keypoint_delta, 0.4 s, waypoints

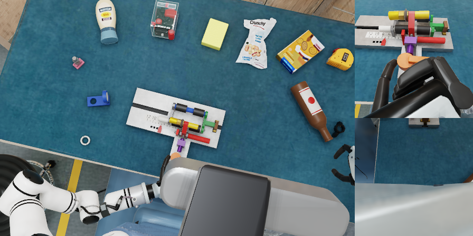R 442 933 54, -55 82 16, 26 -1 97, 27, tips -31 80 134, -35 122 134, -30 80 72, -46 83 67, -64 89 60. L 8 1058 70, 16 60 78, 98 0 -21, 66, tips 36 62 138, 39 141 136, 32 81 71, 49 85 65, 65 90 57. Camera 1125, 0 98 19, 100 0 0

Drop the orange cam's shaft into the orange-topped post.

R500499502501501493502502502t500500500i500500500 L500506500456500509544500491t500499500i500499500r500500500
